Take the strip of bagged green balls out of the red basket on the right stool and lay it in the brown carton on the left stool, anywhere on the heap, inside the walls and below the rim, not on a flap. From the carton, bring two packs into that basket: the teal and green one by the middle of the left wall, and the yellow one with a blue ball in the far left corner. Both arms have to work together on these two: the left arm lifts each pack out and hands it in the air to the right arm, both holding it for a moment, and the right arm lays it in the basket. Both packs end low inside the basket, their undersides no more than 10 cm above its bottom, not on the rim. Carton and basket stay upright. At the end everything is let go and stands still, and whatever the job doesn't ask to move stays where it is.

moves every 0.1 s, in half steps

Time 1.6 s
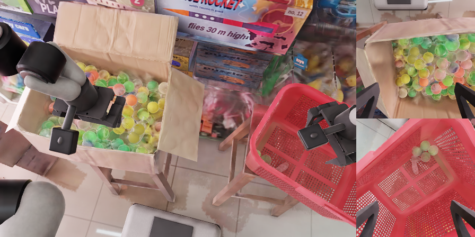C566 R583649299486599495470500595089e590581213 L457633308504600498403505524089e383586264

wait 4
R505502503e500502500
R513510511503502503500e503514505
R522522523506502507500e505530513
R528538530506502509500e507546521
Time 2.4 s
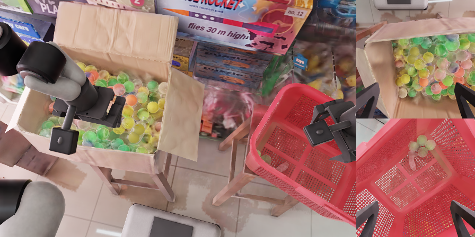C566 R588651302485599498472498596089e590584215 L457633308504600498403505524089e383586264

R525560533505502511500e508560531
R517574537505502513500e503570538
R510592535501500514500e497574546
R497600532499498515500e490576554
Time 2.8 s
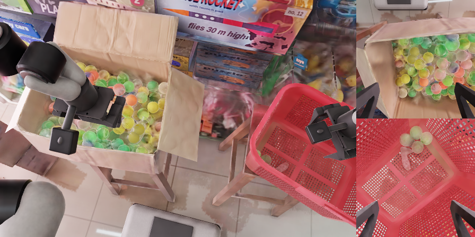C566 R593668307477597498475496597089e590597223 L457633308504600498403505524089e383586264

R482610527495496514500e484574560
R466610523493492514500e478570563
R455606517493490512500e472564562
R446596513491490513500e469554559
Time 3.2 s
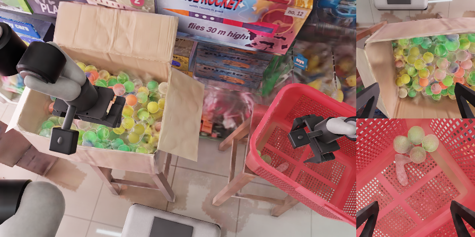C566 R589691309470595491471501596089e586611234 L457633308504600498403505524089e383586264

R442584508490488511500e468546555
R447566503492488508500e470534546
R455546503495490505500e477522532
R474524504499494504500e484512520
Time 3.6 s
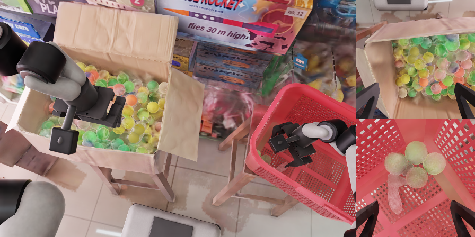C566 R580704309467593482465505594089e581617242 L457633308504600498403505524089e383586264

R489506505e494506510
R497498505
R499498502
hold
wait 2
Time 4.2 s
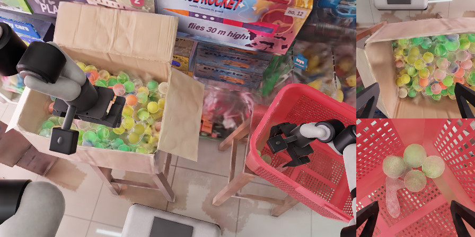C566 R579705309466592482464505593089e580618243 L457633308504600498403505524089e383585264

hold
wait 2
L503500497498500499500e500498500
L514502488490496494500e502496501
L530502478480490486500e503490503
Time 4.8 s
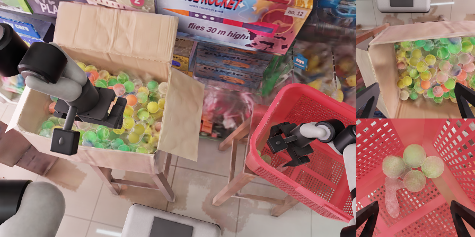C566 R579705309466592482464505593089e580618243 L459633306507600493403508522089e383585264

L544502471472486478500e505486505
L553500464463480474500e508482506
L562492466456472472500e510478508
L570486475453464468500e513472509
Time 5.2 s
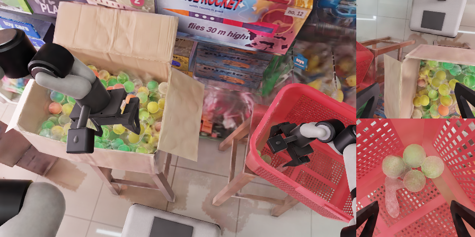C566 R579705309466592482464505593089e580618243 L471632299530591470405531500089e385581266

L573486488449456467500e515472511
L573482505447448468500e517470512
L569486531447438470500e520468514
L557498558449428475500e522468515
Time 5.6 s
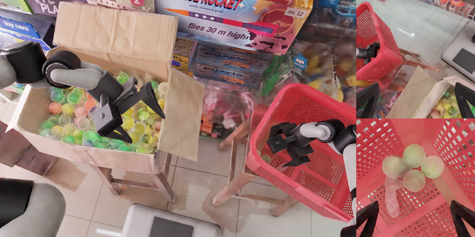C566 R579705309466592482464505593089e580618243 L486628302564565459425543450089e388575268

L543510582452422481500e524468515
L521528602455416486500e527468516
L493550617458410496500e527470516
L462572622462406505500e529470516
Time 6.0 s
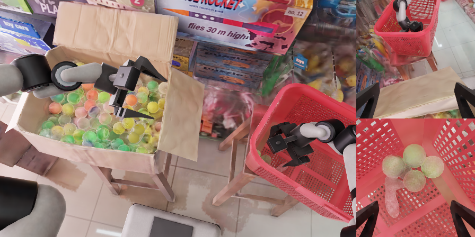C566 R579705309466592482464505593089e580618243 L489634324587549490476524406089e393569271

L430588620468406512500e531472517
L400600607472408519500e531474517
L375606588476412527500e531476517
L355604566477418534500e530478515
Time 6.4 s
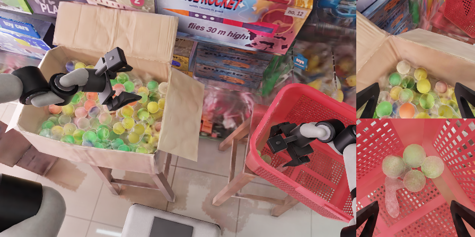C566 R579705309466592482464505593089e580618243 L468654345570563533538506408089e399564274

L344594542480422538500e530480513
L340580520485430539500e528482514
L346566500485438539500e528486512
L357552489486446536500e525488510
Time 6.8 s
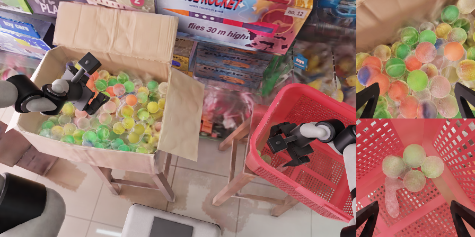C566 R579705309466592482464505593089e580618243 L436669348530581550575512435089e404561276

L374536483490456533500e521490509
L398524477490466527500e518492508
L425514481493474520500e514494505
L454506489497484513500e509496504
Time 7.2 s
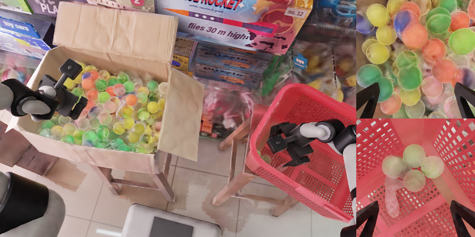C566 R579705309466592482464505593089e580618243 L419674345505587549585522452089e407559278

L478504495499494506500e505500503
L489504497
L493504498
L494502499
L494502499
L494502499
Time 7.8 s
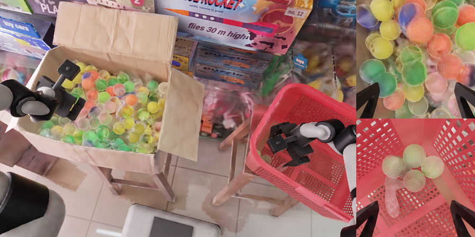C566 R579705309466592482464505593089e580618243 L417674344503587548585523453089e407559278

L496500499
hold
hold
hold
R496510499498500500464 L499508506500500498467
